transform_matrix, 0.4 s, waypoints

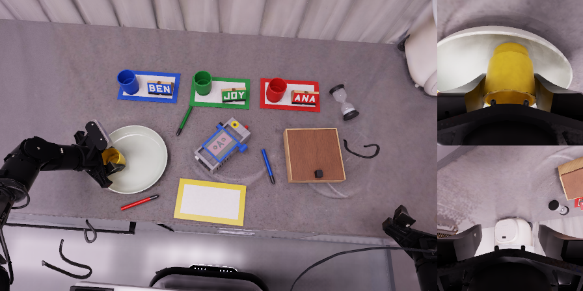R 223 -429 192, 67 -38 -64, 49 87 0, 84. L 369 261 45, 29 -41 -87, 79 61 -2, 53. Camera 152 -26 762, 35 1 -94, 5 -100 1
right matrix: -0.557 0.494 0.668 0.223 0.312 0.870 -0.383 -0.429 -0.770 -0.005 -0.638 0.192; gripper: 0.084
left matrix: -0.534 0.794 0.290 0.369 0.683 0.608 -0.405 0.261 -0.498 -0.019 -0.867 0.045; gripper: 0.053

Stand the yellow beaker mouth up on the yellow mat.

right matrix: -0.556 0.494 0.668 0.223 0.312 0.869 -0.383 -0.429 -0.770 -0.004 -0.638 0.192; gripper: 0.086
left matrix: -0.529 0.797 0.291 0.369 0.688 0.604 -0.402 0.263 -0.496 -0.012 -0.868 0.071; gripper: 0.013
